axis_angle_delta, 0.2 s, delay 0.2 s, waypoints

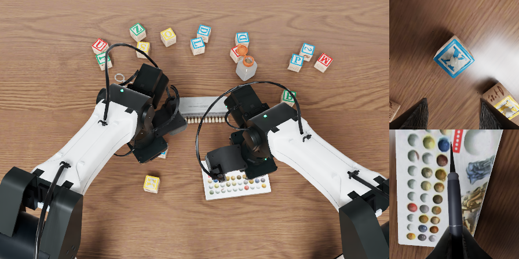R 262 -96 61, 2 7 -100, 94 32 4, 8. L 296 117 78, 4 -7 -100, -84 -55 1, 41. Camera 21 36 910, 35 -2 -93, -1 -100 2

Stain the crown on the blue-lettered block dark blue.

right position: 0.0 -0.1 0.1; rotation: -0.99 0.15 -0.03 0.4; gripper: 0.0
left position: 1.8 -2.3 -1.4; rotation: -0.43 -0.64 -0.64 0.8; gripper: 4.2
